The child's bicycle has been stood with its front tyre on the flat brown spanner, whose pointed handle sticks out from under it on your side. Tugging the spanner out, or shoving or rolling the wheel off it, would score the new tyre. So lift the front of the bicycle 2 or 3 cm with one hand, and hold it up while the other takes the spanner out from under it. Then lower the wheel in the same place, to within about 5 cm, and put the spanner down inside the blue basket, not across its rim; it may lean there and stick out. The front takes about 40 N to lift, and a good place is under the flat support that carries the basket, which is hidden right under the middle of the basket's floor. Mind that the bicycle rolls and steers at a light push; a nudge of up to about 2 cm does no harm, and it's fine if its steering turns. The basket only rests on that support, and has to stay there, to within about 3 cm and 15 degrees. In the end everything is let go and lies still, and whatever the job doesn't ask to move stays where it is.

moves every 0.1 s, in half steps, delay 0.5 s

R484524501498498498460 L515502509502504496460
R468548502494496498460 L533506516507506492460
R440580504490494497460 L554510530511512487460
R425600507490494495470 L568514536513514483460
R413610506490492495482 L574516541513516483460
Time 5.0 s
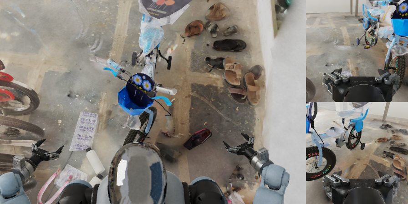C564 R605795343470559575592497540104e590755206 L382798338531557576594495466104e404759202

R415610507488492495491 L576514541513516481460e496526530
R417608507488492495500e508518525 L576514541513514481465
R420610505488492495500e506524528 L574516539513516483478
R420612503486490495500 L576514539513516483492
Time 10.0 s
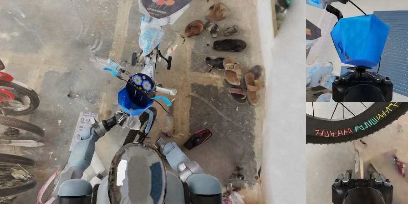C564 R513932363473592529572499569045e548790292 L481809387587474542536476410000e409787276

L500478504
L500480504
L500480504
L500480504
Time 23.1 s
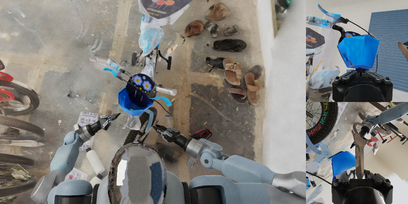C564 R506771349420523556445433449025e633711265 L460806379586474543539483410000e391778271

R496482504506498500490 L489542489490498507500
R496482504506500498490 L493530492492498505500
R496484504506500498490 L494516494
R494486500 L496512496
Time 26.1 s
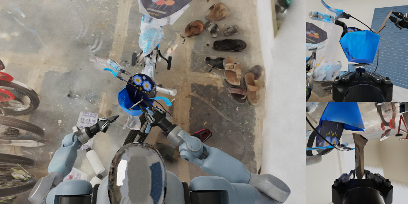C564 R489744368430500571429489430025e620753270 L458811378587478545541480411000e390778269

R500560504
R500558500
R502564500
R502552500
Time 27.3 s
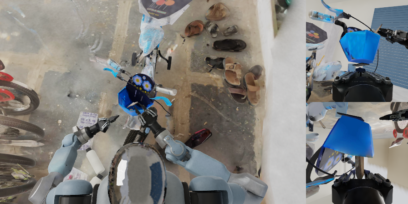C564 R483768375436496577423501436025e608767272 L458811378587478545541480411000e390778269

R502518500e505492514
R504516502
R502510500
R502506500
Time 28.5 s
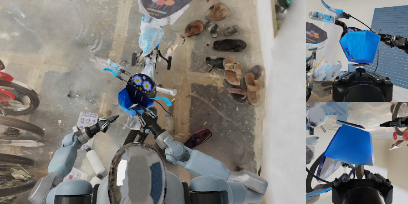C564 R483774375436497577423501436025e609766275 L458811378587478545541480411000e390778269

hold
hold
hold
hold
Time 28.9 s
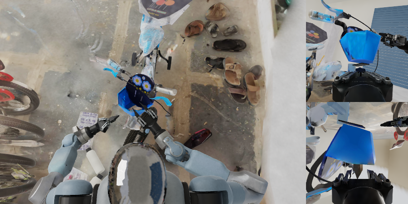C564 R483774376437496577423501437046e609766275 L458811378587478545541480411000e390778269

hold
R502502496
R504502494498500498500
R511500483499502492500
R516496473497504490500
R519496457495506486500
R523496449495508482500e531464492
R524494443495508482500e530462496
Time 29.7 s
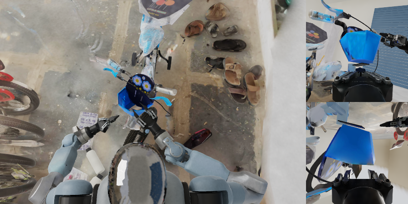C564 R483774375437497577423501437049e609766274 L458811378587478545541480411000e390778269

R524492443495506482500
R519492451495504486500
R515494461495504490500
R507496478496502494500
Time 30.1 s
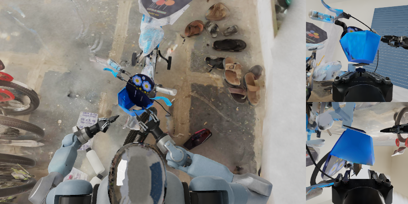C564 R487775371440503580421506439049e612763272 L458811378587478545541480411000e390778269

R501496490e503494508
hold
R498496500
R500496502
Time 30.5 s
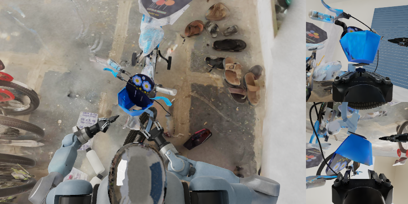C564 R492775360446515583419515444049e618757270 L458811378587478545541480411000e390778269

R500496502
hold
hold
hold
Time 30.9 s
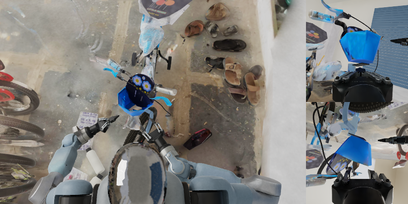C564 R493775358447517583419516444049e618755270 L458811378587478545541480411000e390778269

hold
hold
hold
hold
hold
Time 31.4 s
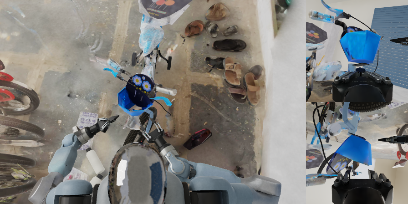C564 R493774358447517583419516444049e618755270 L458811378587478545541480411000e390778269

hold
hold
hold
hold
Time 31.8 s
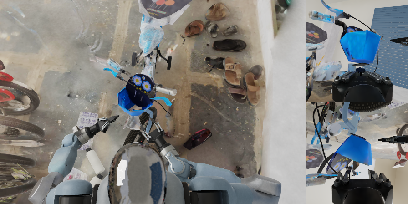C564 R493774358446517583419516444049e618755270 L458811378587478545541480411000e390778269

hold
hold
hold
hold
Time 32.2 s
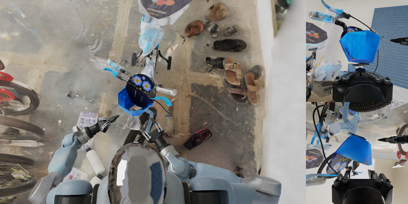C564 R493774358446517583419516444049e618755270 L458811378587478545541480411000e390778269

done
